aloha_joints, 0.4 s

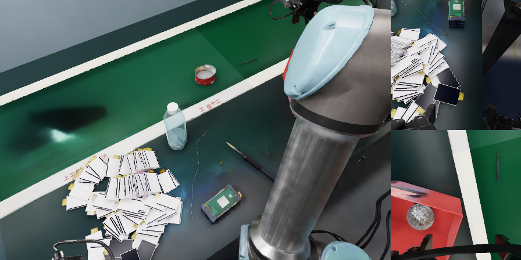R joints 46 -62 73 -108 -100 59, 572 -684 215, -5 -20 -98, 97 -23 0, 87. L joints 61 -131 149 -121 -109 -126, 241 170 151, 3 -39 -92, -100 -9 1, 71. Camera 144 1 768, 44 -27 -86, -53 -85 -1
[1.060, -2.285, 2.592, -2.106, -1.896, -2.203, 0.81, 0.801, -1.077, 1.281, -1.879, -1.749, 1.029, 1.00]

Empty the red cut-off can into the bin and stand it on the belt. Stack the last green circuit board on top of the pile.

done
